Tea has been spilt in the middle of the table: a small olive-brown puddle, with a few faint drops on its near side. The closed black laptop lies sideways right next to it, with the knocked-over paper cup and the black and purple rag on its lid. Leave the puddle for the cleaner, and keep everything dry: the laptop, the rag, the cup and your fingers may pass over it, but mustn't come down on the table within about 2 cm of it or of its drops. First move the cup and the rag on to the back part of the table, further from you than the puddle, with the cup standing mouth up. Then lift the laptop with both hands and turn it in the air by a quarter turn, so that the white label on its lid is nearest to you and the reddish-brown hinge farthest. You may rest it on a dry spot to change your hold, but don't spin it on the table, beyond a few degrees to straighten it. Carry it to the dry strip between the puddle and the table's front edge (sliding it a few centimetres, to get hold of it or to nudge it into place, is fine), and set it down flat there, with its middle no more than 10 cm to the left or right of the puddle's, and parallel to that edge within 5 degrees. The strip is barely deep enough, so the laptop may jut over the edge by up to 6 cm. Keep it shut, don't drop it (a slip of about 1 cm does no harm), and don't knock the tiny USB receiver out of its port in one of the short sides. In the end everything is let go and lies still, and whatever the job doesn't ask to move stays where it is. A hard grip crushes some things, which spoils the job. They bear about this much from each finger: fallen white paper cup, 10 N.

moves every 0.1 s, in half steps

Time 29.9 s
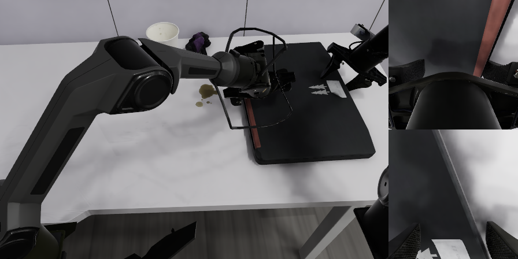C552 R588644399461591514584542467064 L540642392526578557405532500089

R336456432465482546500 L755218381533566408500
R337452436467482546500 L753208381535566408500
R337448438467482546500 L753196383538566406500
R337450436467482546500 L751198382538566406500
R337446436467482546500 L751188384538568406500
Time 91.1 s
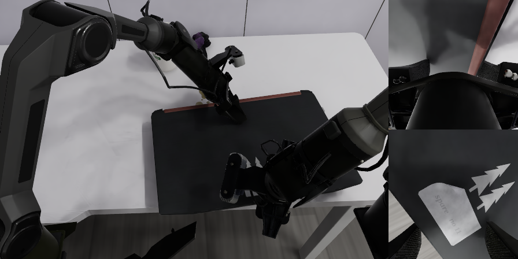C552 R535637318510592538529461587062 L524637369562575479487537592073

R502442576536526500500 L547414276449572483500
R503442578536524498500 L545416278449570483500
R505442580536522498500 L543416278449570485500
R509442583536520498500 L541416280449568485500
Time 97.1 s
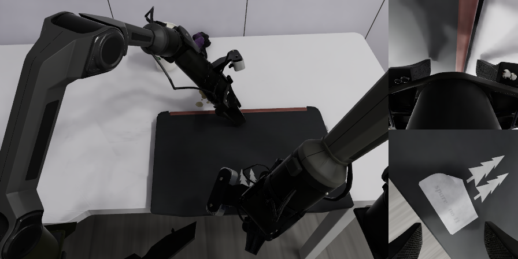C552 R533642313518589542540454580060 L525642372563572473498537593071

R502454472494500506500 L499446512
R509444477492498506500 L499428510502502500500
R525432483492496504500 L500412506
R537426488494496502500 L500402502
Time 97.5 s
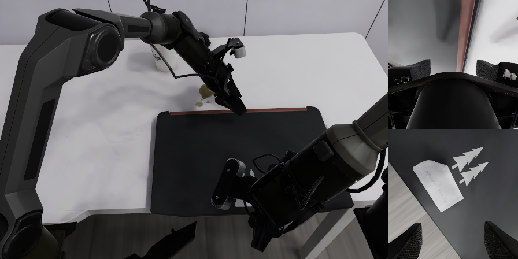C552 R535633312517590541542456579060 L525634374563572472498538593071

R541434492494496502500 L500410500
R542446494494496500500 L500424498
R528470494494496500500 L500450498
R519490491494494500500 L500466498
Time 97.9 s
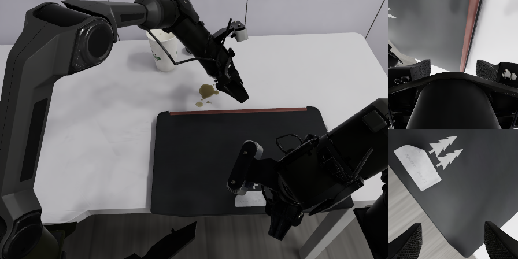C552 R540624313517590541543456579060 L525625374563572472498538593071

R509500488494494500500 L500476498
R505504488494494500500 L500478498
R503504488494494500500 L502478498
R503504488494494502500 L502478500
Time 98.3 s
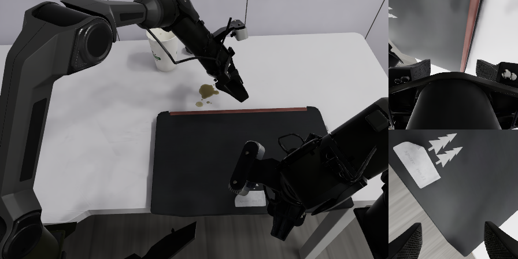C552 R540624313517590541542456579060 L525624374563573472498537593071

R503504490494496502500 L502482500
R500502492 L500490500
R496502494 L500496500
R496502496
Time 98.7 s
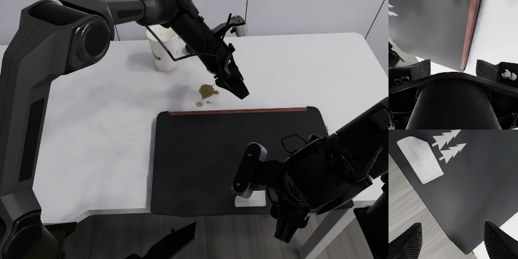C552 R541624312516591539541458581060 L525623374563573473499536593071

R496502498
hold
hold
hold
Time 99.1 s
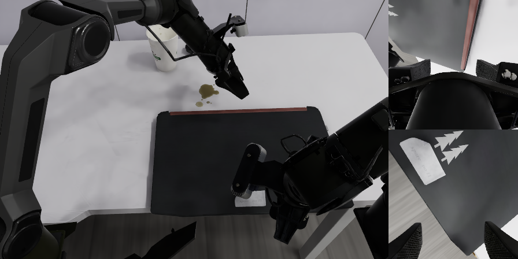C552 R541624311516591539541458581060 L525623374563573473499536593071

hold
hold
hold
hold
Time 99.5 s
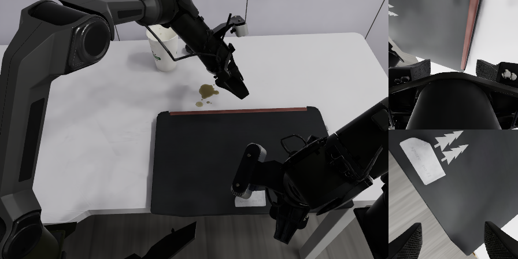C552 R541624311516591539541458581060 L525623374563573473499536593071

hold
hold
hold
hold
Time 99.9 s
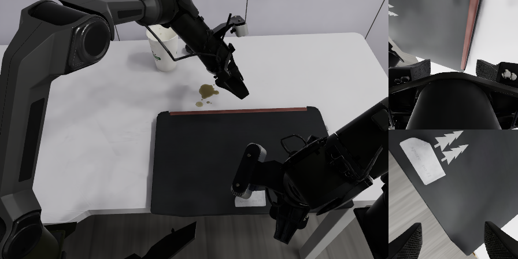C552 R541624311516591539541458581060 L525623374563573473499536593071

hold
hold
hold
hold
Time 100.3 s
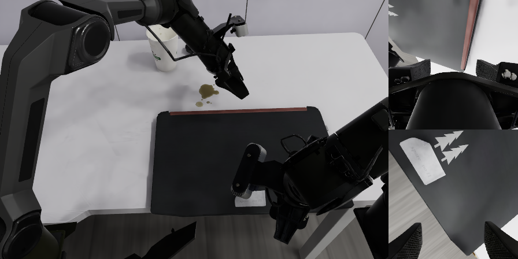C552 R541624311516591539541458581060 L525623374563573473499536593071

done
